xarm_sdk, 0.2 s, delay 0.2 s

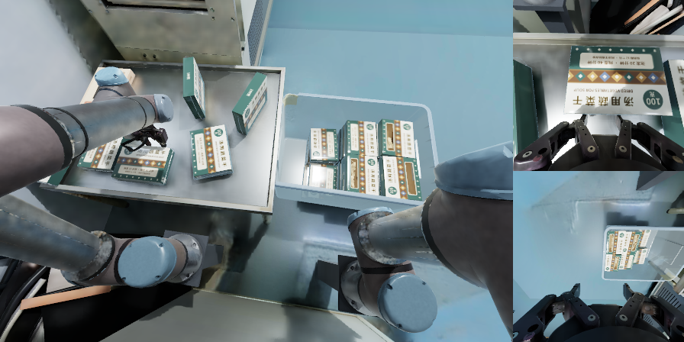R 371 -684 333, 50 -3 -87, 3 100 -1, 88. L 403 514 28, -21 0 -98, -2 100 0, 61. Camera 73 8 766, 34 10 -94, 13 -99 -6
right.set_servo_cartesian([371.5, -683.6, 333.3, -179.0, 29.8, 178.9])
right.set_gripper_position(850)
left.set_servo_cartesian([403.1, 513.7, 28.4, 179.9, -12.2, -179.1])
left.set_gripper_position(587)

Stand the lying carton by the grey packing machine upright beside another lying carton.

left.set_servo_cartesian([355.4, 514.2, 28.6, 179.8, -12.2, -179.0])
left.set_gripper_position(586)
